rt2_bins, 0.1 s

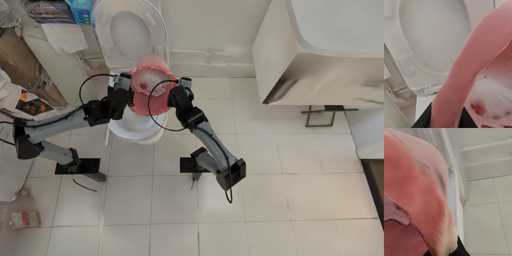R 275 -190 648, 84 19 -51, 5 -96 -28, 3. L 292 29 703, 97 -5 -25, -11 -97 -23, 17. Camera -256 -205 1505, 38 -6 -92, -2 -100 5

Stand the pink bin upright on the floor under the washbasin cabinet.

0 128 128 129 129 127 127 255 127 127 127 129 128 126 119
